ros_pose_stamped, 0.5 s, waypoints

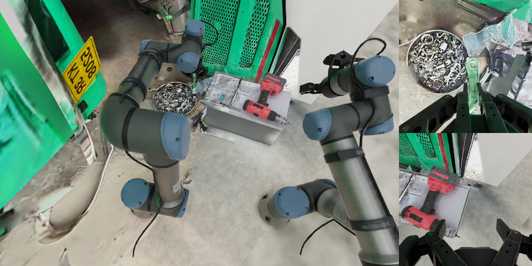R 378 -368 402, 47 -1 -88, -1 -100 0, 88. L 571 109 220, 5 2 -100, 3 -100 -2, 17. Camera -160 46 1068, 45 2 -89, 6 -100 0
right_pose: {position: {x: 0.3779, y: -0.3676, z: 0.4019}, orientation: {x: 0.970, y: -0.007, z: 0.242, w: 0.002}}
right_gripper: {position: 0.0876}
left_pose: {position: {x: 0.5708, y: 0.1090, z: 0.2199}, orientation: {x: -1.000, y: -0.013, z: -0.024, w: 0.010}}
left_gripper: {position: 0.0169}

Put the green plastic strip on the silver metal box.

left_pose: {position: {x: 0.5439, y: 0.0922, z: 0.2625}, orientation: {x: -0.999, y: 0.024, z: -0.031, w: 0.013}}
left_gripper: {position: 0.0000}
